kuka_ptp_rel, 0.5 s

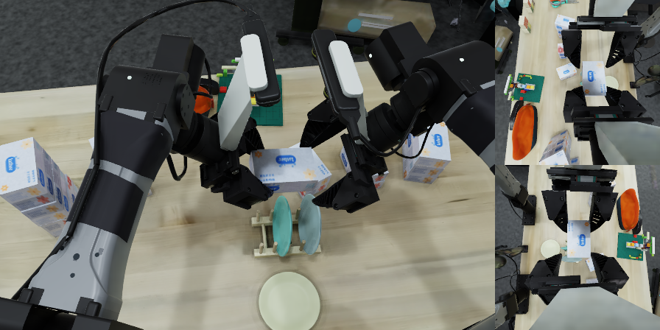R joints 16 97 99 -79 -39 -72, 296 -39 230, -2 65 -76, 100 4 1, 84. L joints -17 98 101 -79 40 67, 302 31 239, -1 -67 -74, -100 -1 2, 56. Camera 19 90 768, 49 -5 -87, -11 -99 0

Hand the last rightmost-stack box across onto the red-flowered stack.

R: PTP_REL {A1 1.88, A2 0.86, A3 1.15, A4 0.94, A5 0.30, A6 2.48}
R: GRIP(78.3)
L: GRIP(42.0)
